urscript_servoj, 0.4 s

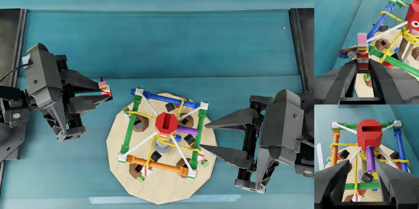R joints 31 -21 32 -57 46 75, -77 -84 287, 22 84 -50, 97 -26 -1, 33. L joints -13 -31 43 52 34 -64, 13 113 267, 26 -82 -50, -96 -30 -1, 11. Camera -160 12 775, 28 -1 -96, 0 -100 1
servoj([0.5384, -0.3710, 0.5609, -0.9996, 0.8012, 1.3151]) # right
rq_move(134) # right
servoj([-0.2276, -0.5443, 0.7560, 0.9068, 0.5855, -1.1133]) # left
rq_move(213) # left

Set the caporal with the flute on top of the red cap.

rq_move(131) # right
servoj([-0.0275, -0.4123, 0.6055, 0.3408, 0.3283, -0.4222]) # left
rq_move(255) # left
